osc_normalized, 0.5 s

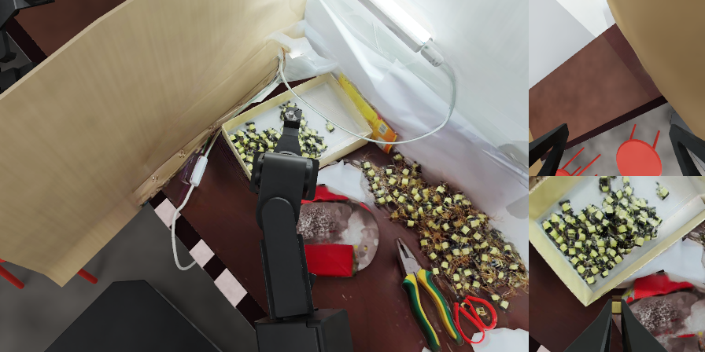R 491 8 97, 32 21 -92, 53 -85 0, 9. L 342 287 376, 58 -3 -82, -54 -76 -36, 99. Camera 228 -173 845, 30 26 -92, 66 -75 0

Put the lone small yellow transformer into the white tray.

[0.110, 0.358, -0.114, 0.006, -0.001, -0.001, 0.93, 0.000, 0.000, 0.000, 0.000, 0.000, 0.000, -0.99]
